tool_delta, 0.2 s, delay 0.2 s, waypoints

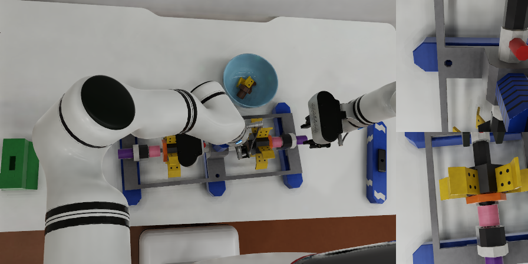R 408 775 195, -7 100 0, -8 -1 100, 34. L 244 772 166, 43 90 4, -12 1 99, 31. Camera 892, 16 96 23, 99 -17 0

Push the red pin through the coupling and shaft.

R528547490496501521501 L491503441500500502499
